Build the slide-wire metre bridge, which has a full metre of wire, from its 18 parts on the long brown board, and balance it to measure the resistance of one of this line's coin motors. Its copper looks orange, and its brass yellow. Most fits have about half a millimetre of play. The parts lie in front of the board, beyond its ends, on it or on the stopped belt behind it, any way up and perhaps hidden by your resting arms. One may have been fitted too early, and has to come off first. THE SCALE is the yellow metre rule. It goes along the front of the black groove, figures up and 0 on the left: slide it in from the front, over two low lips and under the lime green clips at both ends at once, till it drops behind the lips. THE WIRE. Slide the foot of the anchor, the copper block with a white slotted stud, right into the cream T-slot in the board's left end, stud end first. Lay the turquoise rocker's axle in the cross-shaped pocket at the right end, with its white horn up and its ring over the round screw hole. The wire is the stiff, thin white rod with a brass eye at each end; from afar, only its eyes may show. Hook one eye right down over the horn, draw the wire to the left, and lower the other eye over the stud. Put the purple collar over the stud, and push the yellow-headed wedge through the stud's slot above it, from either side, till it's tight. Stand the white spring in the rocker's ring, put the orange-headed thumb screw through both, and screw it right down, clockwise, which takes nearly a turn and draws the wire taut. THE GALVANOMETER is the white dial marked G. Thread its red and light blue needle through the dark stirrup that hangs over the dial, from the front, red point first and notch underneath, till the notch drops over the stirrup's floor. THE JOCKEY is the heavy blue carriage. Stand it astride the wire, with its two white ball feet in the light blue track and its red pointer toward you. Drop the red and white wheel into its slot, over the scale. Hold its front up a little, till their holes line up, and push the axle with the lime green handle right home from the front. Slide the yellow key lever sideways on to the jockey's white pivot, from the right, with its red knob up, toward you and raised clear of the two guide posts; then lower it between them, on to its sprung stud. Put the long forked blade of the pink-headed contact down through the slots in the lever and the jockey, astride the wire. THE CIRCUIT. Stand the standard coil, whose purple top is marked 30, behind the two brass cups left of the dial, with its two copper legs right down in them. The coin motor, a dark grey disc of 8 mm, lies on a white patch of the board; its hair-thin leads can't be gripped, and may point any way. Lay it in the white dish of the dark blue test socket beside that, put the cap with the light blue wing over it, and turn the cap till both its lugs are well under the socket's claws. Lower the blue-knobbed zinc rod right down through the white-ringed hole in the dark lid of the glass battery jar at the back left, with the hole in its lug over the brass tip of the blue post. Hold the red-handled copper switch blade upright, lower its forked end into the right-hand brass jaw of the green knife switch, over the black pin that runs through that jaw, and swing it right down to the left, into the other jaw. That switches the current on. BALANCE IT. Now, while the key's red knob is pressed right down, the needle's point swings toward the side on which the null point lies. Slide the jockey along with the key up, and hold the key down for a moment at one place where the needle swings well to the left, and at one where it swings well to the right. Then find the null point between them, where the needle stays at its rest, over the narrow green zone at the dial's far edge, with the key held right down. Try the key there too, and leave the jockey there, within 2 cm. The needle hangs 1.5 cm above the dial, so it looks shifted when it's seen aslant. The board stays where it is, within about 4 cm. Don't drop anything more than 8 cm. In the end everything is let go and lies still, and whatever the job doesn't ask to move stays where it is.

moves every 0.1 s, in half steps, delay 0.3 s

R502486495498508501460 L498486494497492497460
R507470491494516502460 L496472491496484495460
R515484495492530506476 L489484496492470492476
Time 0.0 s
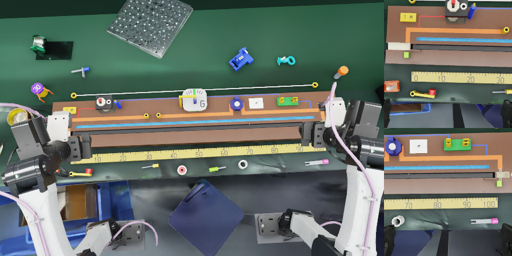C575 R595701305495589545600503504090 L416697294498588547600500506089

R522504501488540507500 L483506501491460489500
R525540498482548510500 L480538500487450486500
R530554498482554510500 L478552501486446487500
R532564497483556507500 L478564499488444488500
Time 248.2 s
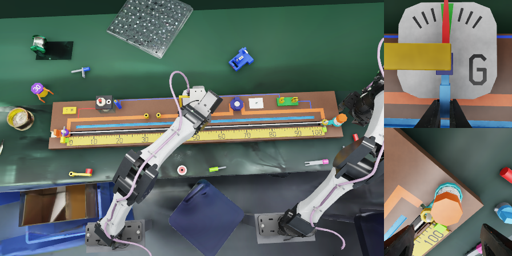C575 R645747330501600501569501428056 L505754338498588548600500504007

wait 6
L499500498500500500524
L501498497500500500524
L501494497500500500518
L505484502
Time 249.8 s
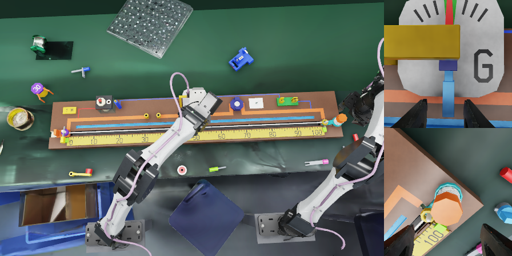C575 R645747330501600501569501428056 L504756337496588547600502504029

L512420502511498491500
L509428507511498491500
L508432508511498491500
L508432509511498491500
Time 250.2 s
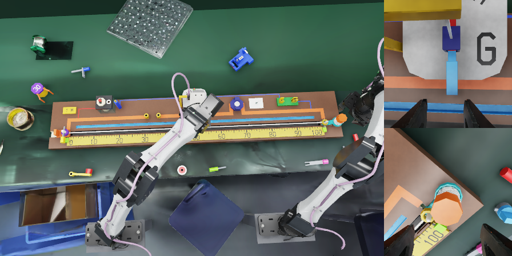C575 R645747330501600501569501428056 L503754334494590544600505503029

L510438509511498491500
L508456508508498494500
L503486501
L498508496
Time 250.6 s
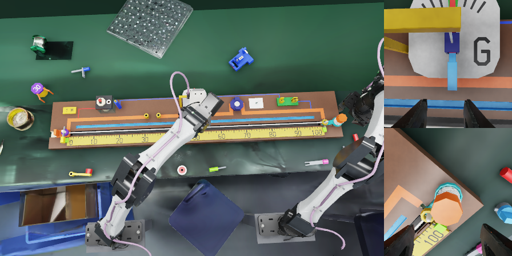C575 R645747330501600501569501428056 L503751334495589545600504503029

L496516495
L496514500
L496514500
L496514500
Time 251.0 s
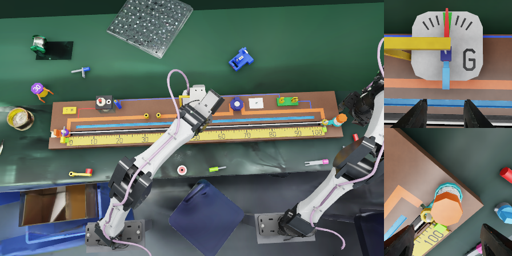C575 R645747330501600501569501428056 L505744335499587549600499504029

L497514499
L497514499
L497514499
L499514498
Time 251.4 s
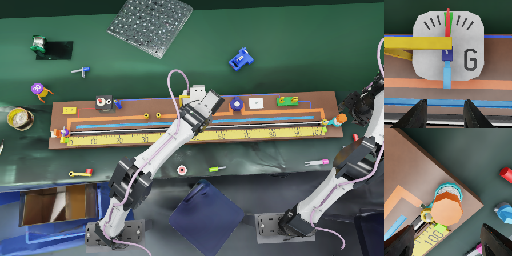C575 R645747330501600501569501428056 L505744335498587549600500504029

L500512500
L500510500
L500510500
L500508500
L500506500
hold
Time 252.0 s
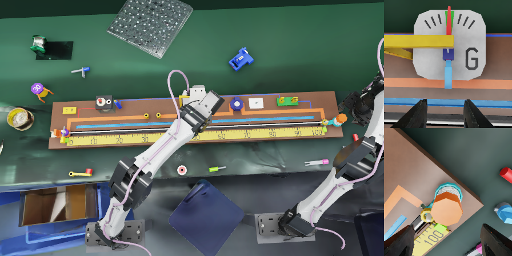C575 R645747330501600501569501428056 L504744335498587549600500504029

hold
hold
hold
R488472503504494498480
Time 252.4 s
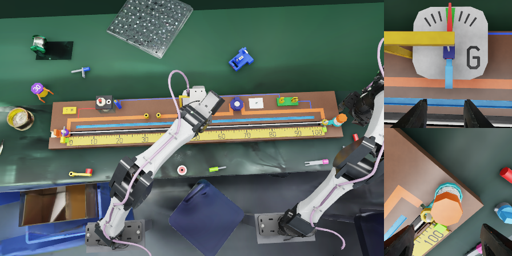C575 R645747330501600501569501428056 L504745334497588548600501504029

R477444508510488498480
R465440530518478497489
R452438556528466494500
R437444571536458493500
R430456576540456492500
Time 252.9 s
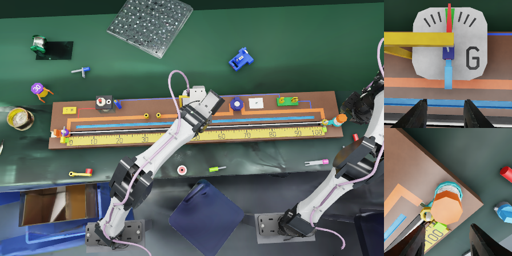C575 R645746330500600501570501429037 L504745335497587548600501504029

R426470571540456492500
R428474575542456491500
R453474562536468493500
R452470566536468493500
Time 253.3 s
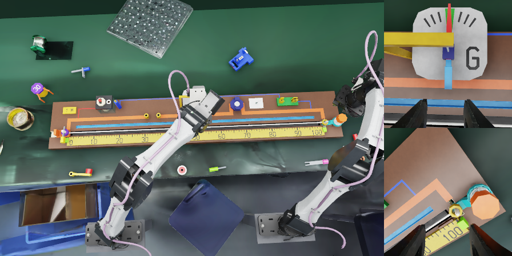C575 R635742338501599513582507443037 L504745335497587548600501504029

R449468570538466492500
R455470557532472493500
R440468563534468492500
R437464566538466492500
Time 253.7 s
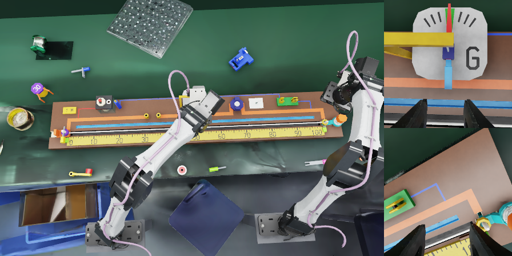C575 R626742345499597525591512459037 L504745335497587548600501504029

R448464557534472492500
R442464562536468493500
R438462568538466492500
R447464558534470494500
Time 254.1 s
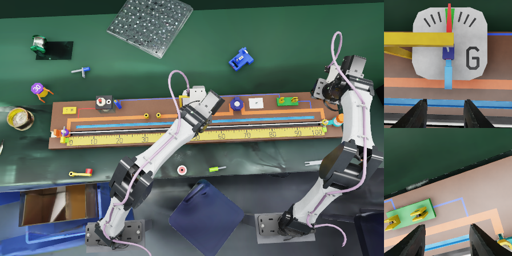C575 R617743352497594535596513474037 L504745335497587548600501504029

R439462561536468493500
R435458567538466492500
R445460559536472493500
R436458563539468494500
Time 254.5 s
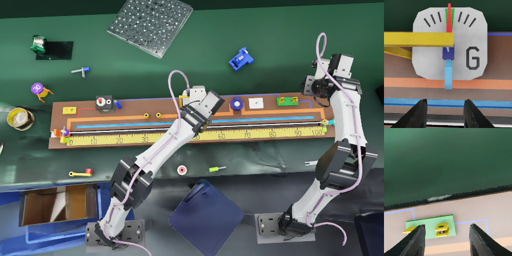C575 R609743359493590544599512489037 L504745335497587548600501504029

R432464564539466494500
R444462557534470494500
R436464563536468493500
R430474565538466492500
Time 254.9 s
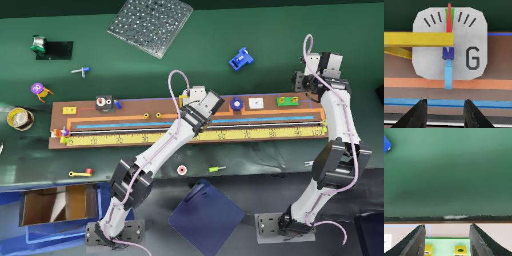C575 R600742366489584553599510504037 L504745335497587548600501504029

R442480558533470495500
R434492559533468495500
R431502562533466495500
R441506556528472494500
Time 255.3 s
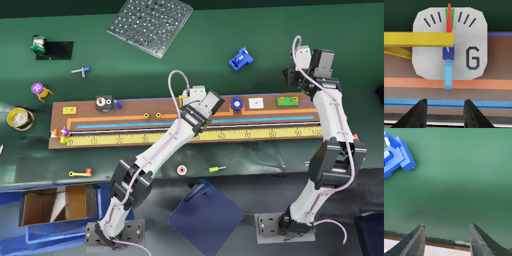C575 R592737373484576563598505520037 L504745335497587548600501504029

R431508558530468494500
R427502564534466494500
R438496557533472495500
R433498562535470496500
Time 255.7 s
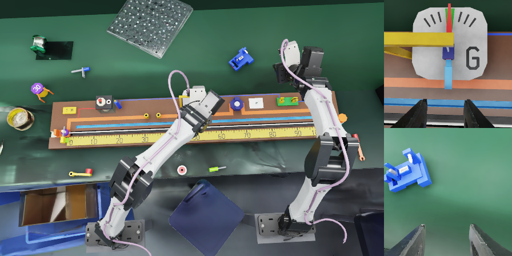C575 R583738380477570568594499533037 L504745335497587548600501504029

R429494568539468494500
R435490567537470495500
R436506563535472496500
R441512556533476497500
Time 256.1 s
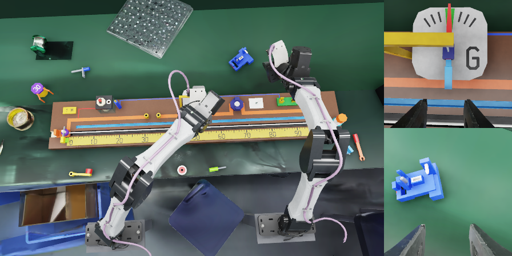C575 R575743386470564570589493545037 L504745335497587548600501504029

R446516552532478497500
R451512547530480498500
R462498538526484500500
R469490535524488500500
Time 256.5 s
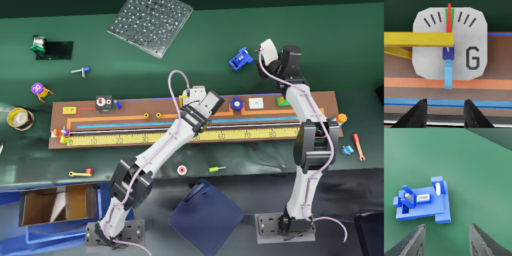C575 R568747392464558573584486553037 L504745335497587548600501504029

R474488531520490502500
R476492530518492501500
R476500526516492502500
R476504521513492501500
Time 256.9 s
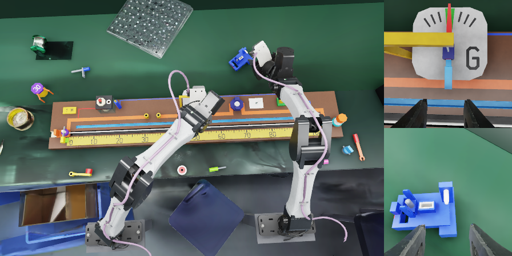C575 R563752396460554574580482557037 L504745335497587548600501504029

R476504521513492501500
R477502523513494501500
R477498523513494501500
R480492519512494502500
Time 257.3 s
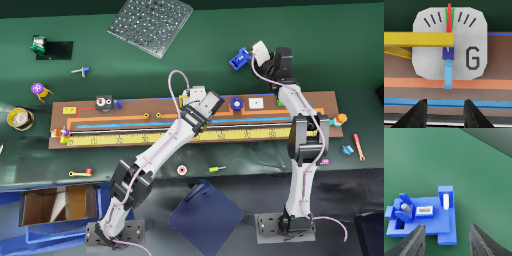C575 R562754398459552575580480557037 L504745335497587548600501504029

R483490516512494502500
R485486515512494502500
R484488513512494502500
R484488513512496502500
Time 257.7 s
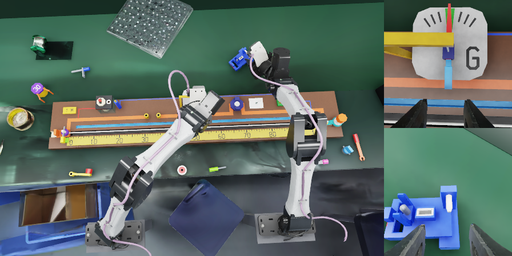C575 R561756399459552575579480558037 L504745335497587548600501504029

R484488513512496502500
R488490512510496502500
R490492507505496502500
R495494504
hold
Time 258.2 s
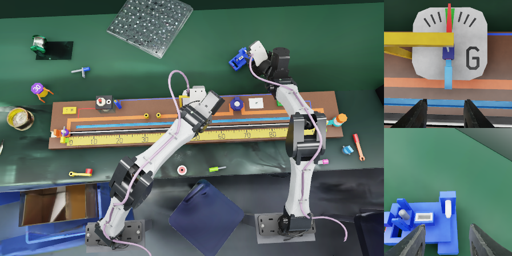C575 R560755400458550576579478558037 L504745335497587548600501504029

hold
R502504499
R502504499
R502504499
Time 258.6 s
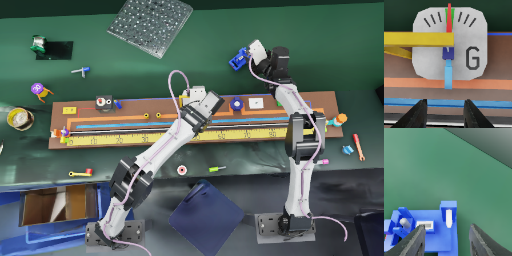C575 R559754401456547576578477559037 L504745335497587548600501504029

R502504499
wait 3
R496512515
R490524528
R482532540
R476540536
R481532521493500499500
R490518507493502499500
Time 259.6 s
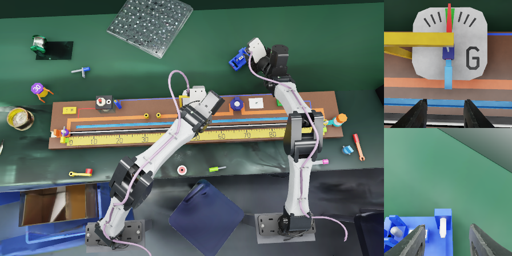C575 R558755405456546577578477558037 L504745335497587548600501504029

R499508498495504498500
R506500498
R504498500
R504498500
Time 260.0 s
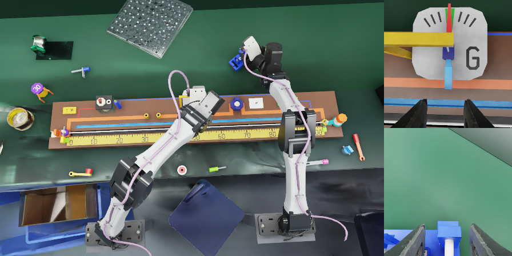C575 R555760408455547576577477560037 L504745335497587548600501504029

R504498498
R504498498
hold
hold
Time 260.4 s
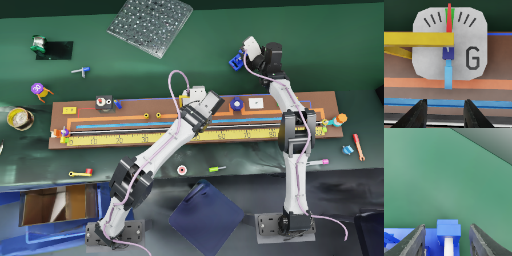C575 R555760408455548576577477560037 L504745335497587548600501504029

hold
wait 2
R501498497500500500463
R501498497500500500463
R504498498498500501485
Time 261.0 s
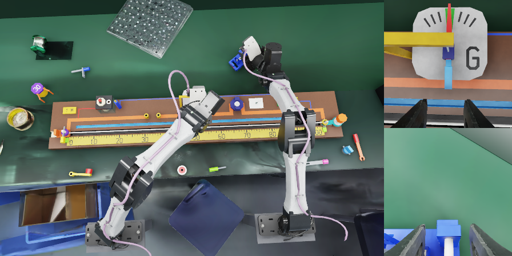C575 R555760408456548576577477559037 L504745335497587548600501504029

R501498497497500499485
R501498497497500499485
R503468497
R501438497
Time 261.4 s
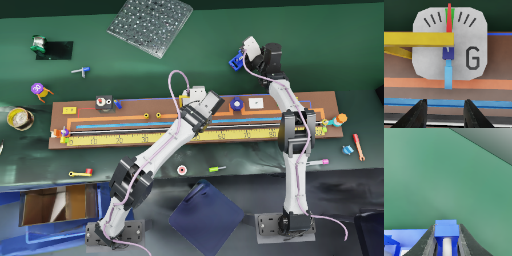C575 R555760408457548576578477558016 L504745335497587548600501504029

R501440497
R498442505
R497442514512498502490
R496442517514498503490
R496442517514498503490
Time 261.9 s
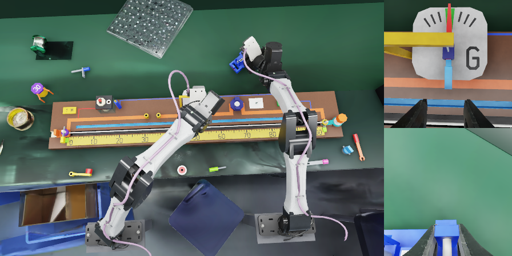C575 R556760406458553573578480559016 L504745335497587548600501504029

R496442517514498503490
R496442517514498503490
R495444518517498504490
R495444518517498504490
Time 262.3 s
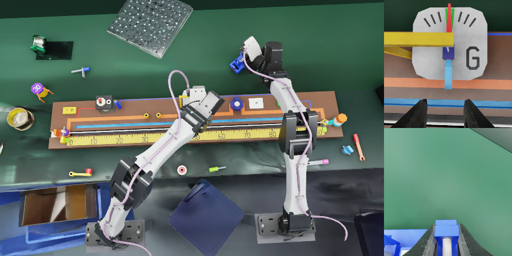C575 R556760406458554573578481560016 L504745335497587548600501504029

R495446518517498504490
R495446519517498504490
R495448518517498504490
R495456513514498503490
